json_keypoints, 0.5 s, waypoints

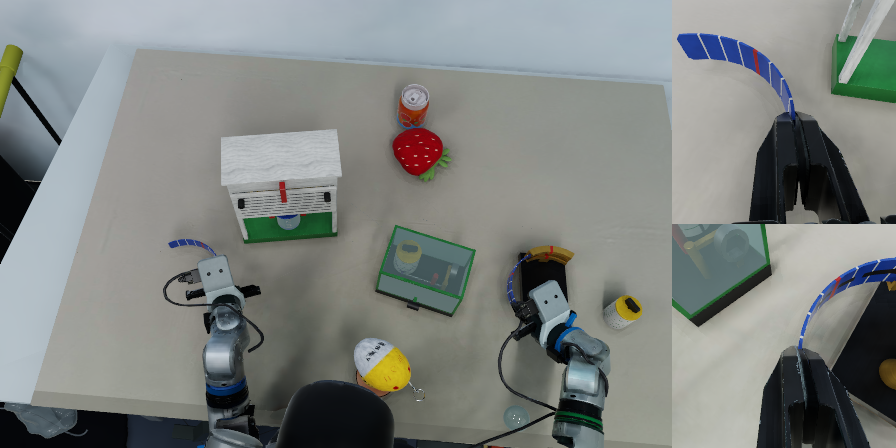R 314 -294 51, 65 43 -63, 55 -84 -1, 3. L 346 244 57, 81 30 -50, 35 -94 0, 2. Camera -34 12 1058, 44 3 -90, 7 -100 1
{"right": {"points": [236.4, -346.0, 126.5, 308.1, -284.8, 51.4, 320.5, -303.8, 51.2]}, "left": {"points": [248.6, 208.2, 117.1, 349.8, 234.1, 57.0, 342.2, 254.7, 57.1]}}

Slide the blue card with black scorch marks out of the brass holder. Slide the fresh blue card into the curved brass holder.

{"right": {"points": [237.8, -385.6, 130.0, 289.9, -306.0, 56.1, 305.3, -318.7, 56.0]}, "left": {"points": [248.7, 208.1, 117.2, 349.5, 235.0, 57.1, 342.5, 253.8, 57.1]}}
